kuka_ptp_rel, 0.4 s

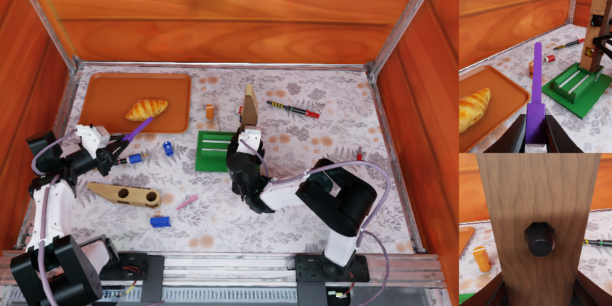R joints 55 105 40 52 57 14, 361 -66 150, 99 -8 -12, -9 -99 -5, 42. L joints 25 61 33 -12 68 39, 288 268 211, 65 -72 -25, -74 -67 -2, 14. Camera -146 5 957, 48 -2 -88, 0 -100 3

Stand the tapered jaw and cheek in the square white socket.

R: PTP_REL {A1 -0.21, A2 0.30, A3 -0.72, A4 0.64, A5 -0.70, A6 -0.22}
R: GRIP(39.5)
L: GRIP(0.0)
